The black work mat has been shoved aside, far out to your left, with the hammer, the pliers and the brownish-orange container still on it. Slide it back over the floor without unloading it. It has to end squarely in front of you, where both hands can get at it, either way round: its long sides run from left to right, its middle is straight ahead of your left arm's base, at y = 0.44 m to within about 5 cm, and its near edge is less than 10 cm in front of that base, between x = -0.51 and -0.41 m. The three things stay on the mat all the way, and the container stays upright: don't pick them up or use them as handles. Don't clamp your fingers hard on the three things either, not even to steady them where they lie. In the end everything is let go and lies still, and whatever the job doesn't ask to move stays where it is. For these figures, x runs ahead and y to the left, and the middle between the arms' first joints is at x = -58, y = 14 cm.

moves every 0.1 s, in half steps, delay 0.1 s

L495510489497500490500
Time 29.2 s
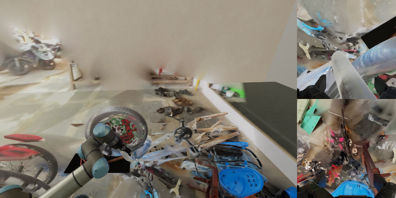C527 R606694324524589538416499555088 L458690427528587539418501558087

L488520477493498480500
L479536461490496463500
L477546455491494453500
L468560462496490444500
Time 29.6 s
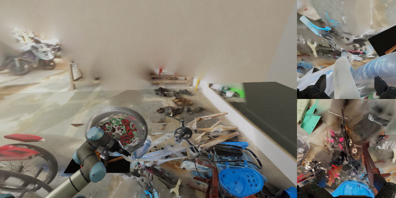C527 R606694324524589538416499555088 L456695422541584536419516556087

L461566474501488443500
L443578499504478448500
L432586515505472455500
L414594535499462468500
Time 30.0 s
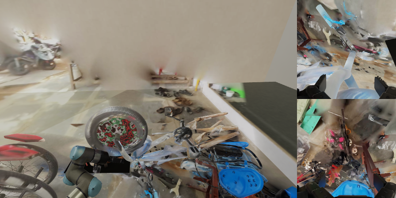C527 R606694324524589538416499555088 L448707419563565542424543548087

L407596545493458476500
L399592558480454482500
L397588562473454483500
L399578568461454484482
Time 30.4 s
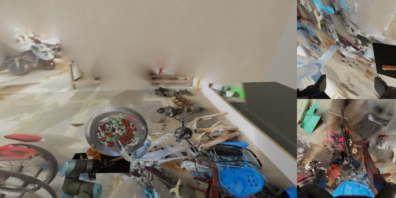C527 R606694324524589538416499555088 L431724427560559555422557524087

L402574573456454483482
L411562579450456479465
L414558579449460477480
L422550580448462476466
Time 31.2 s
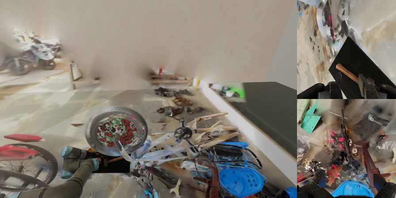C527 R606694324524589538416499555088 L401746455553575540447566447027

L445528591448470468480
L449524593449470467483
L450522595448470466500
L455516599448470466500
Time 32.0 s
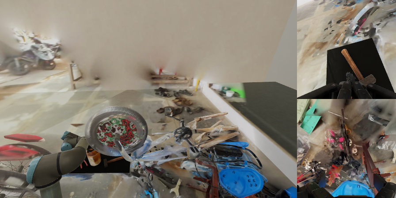C527 R606694324524589538416499555088 L383753491574566516498526403000

L475518626447474464500
L488530634451478466500
L497542637453480469500
L521570622466490480500
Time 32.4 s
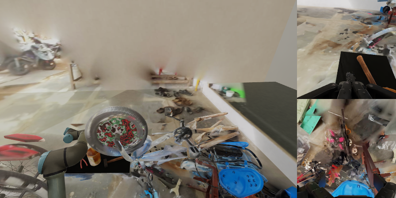C527 R606694324524589538416499555088 L380757514585552509516492402000

L536590605476496487500
L546610568493508500500
L546616543502514506500
L539608514509518513500
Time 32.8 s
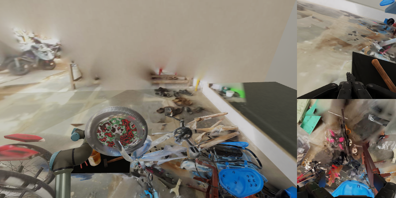C527 R606694324524589538416499555088 L385774531588547504516478404000

L533594501512518513500
L521570492511514512500
L516556491510512510500
L508530494505506507500
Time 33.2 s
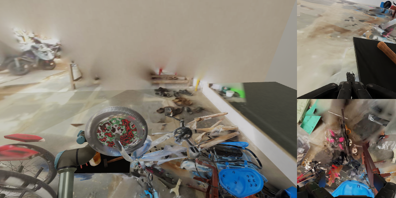C527 R606694324524589538416499555088 L391789532584554499507486401000

L505514497
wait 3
L500500500
L500502497
L500504497
L500504497
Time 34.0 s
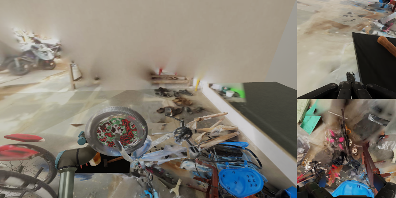C527 R606694324524589538416499555088 L391793531583556498506487401000

L499502498
L499502496
L499502496
L500502497
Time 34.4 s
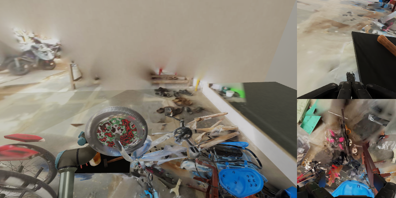C527 R606694324524589538416499555088 L392793530583556497506487401000

L499502498
L498502497
L499502496
L499502496
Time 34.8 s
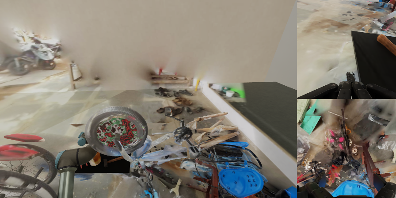C527 R606694324524589538416499555088 L392794530583556497505487401000

L498502497
L498502497500502500500
L498502497
L499504498
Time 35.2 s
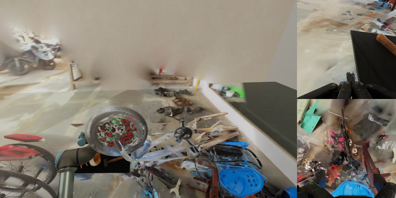C527 R606694324524589538416499555088 L392794529583556497505487401000

L499508498
L499510498
L499510498
L499510498
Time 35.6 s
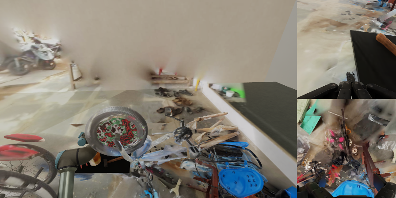C527 R606694324524589538416499555088 L392795529583556497504488401000

L499510498
L499510498
L499512498
L499510498
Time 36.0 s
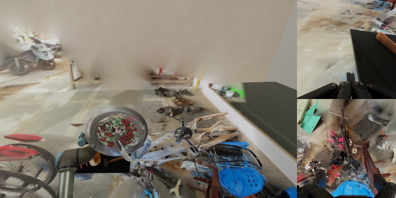C527 R606694324524589538416499555088 L392796529583556497504488401000

L499510498
L499510498
L499510498
L499510498
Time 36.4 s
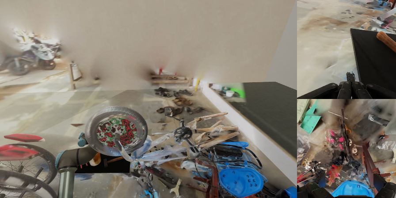C527 R606694324524589538416499555088 L392797529583556497504488401000

L499510498
L499510498
L499510498
L499512498
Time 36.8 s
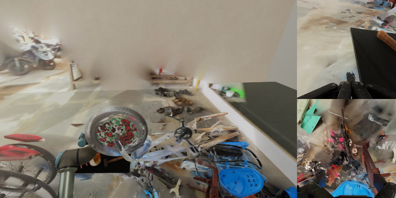C527 R606694324524589538416499555088 L392797529583556497505488401000

L500500500
hold
L500498500
hold
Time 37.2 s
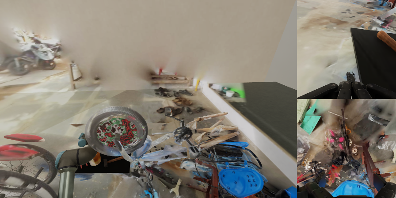C527 R606694324524589538416499555088 L392797529583556497505487401000

hold
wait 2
L501500494
L500500490
L500500486
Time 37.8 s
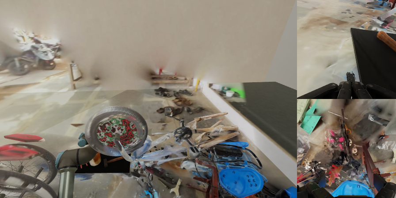C527 R606694324524589538416499555088 L392797528583556497505487401000

L498498487
L497498485
L497498485
L496498484
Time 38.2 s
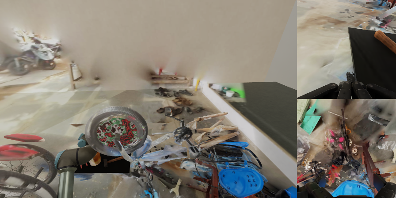C527 R606694324524589538416499555088 L392797526583556497504487401000

L494498482502500499500
L494500477
L493500476
L492502471
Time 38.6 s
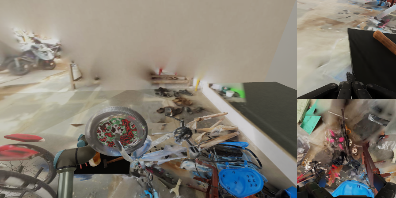C527 R606694324524589538416499555088 L392797523583555497504489401000

L491504470
L490506465
L489508464498502501500
L489508461
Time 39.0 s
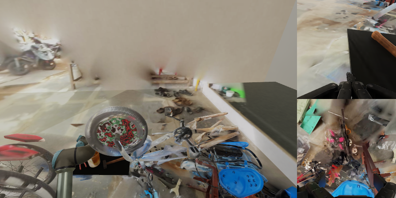C527 R606694324524589538416499555088 L391796519584555498504489401000

L488508459
L490512458496502501500
L500500500500500500500
L500500500
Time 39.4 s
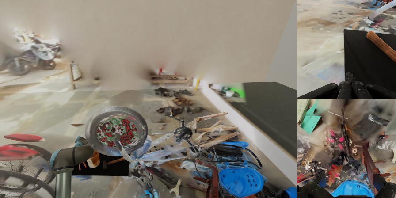C527 R606694324524589538416499555088 L390795514584555497503490401000

L500490507
L500492500
L501492519
L504498512
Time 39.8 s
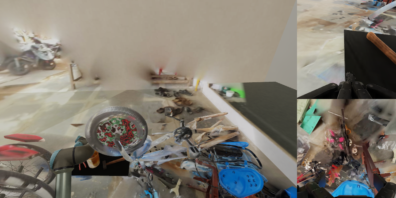C527 R606694324524589538416499555088 L390794515583555497503490401000

L501500509
hold
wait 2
L502500506502508499500
L503498515502516499500
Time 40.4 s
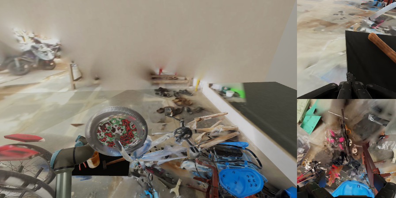C527 R606694324524589538416499555088 L391794516584555497503490401000

L505500524503524500500
L504504526503526500500
L504510522503526500500
L502514516503524500500
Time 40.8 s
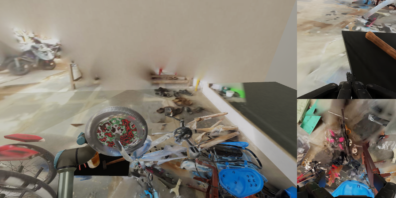C527 R606694324524589538416499555088 L391794520582555486489492401000

L502518503503516500500
L500518497503510500500
L500514490
L499510488
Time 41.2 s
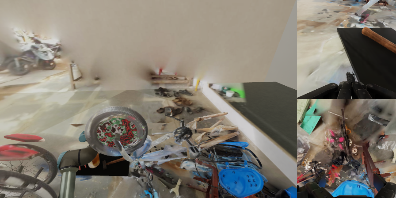C527 R606694324524589538416499555088 L391796521581555479480493402000

L501506484
L500500486
L498500484
L497500485
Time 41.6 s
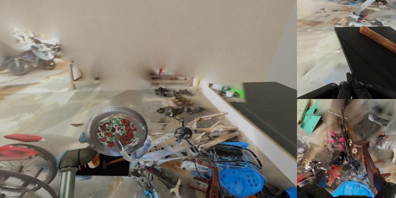C527 R606694324524589538416499555088 L392797519581555479479494402000

L497500482
L496500481497502500500
L496500478
L495502476496502498500
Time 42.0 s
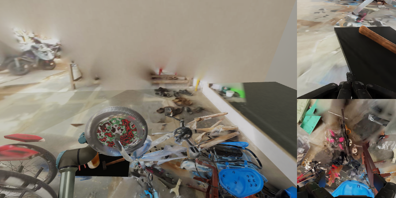C527 R606694324524589538416499555088 L392797517581555479479494403000

L496502474
L496504471498502497500
L496504464
L500500500500500500500
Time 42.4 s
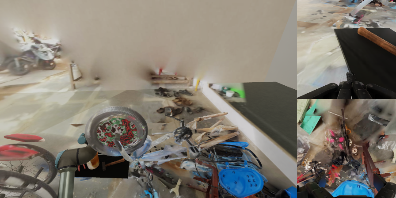C527 R606694324524589538416499555088 L392797515581554478478494403000

L500500500
hold
L497496507
hold
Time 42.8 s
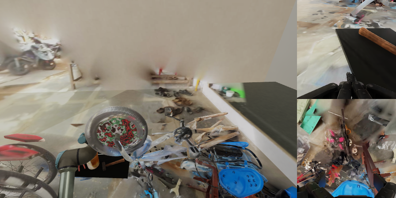C527 R606694324524589538416499555088 L392796515581554478478494403000

hold
L499504498498500501500
L499506496498502504500
L500506490
L501502487
L500500483499500498500
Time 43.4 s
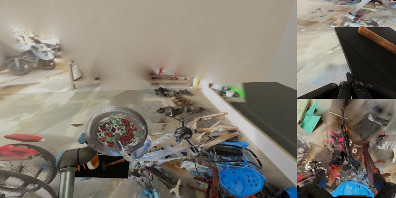C527 R606694324524589538416499555088 L391797514580555477478493403000

L499500478
L498500477
L497502475499502498500
L495502476
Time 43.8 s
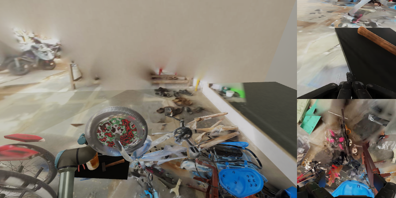C527 R606694324524589538416499555088 L392797512581554477478493403000

L497500465
L494500475497502500500
L495500472
L495502472496504498500
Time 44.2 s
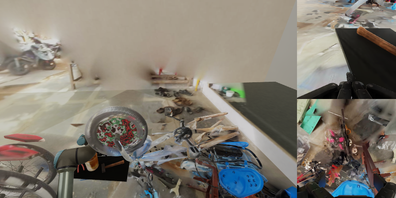C527 R606694324524589538416499555088 L392797508581553477476493403000

L495502469
L493502470
L494502457498504497500
L493504456
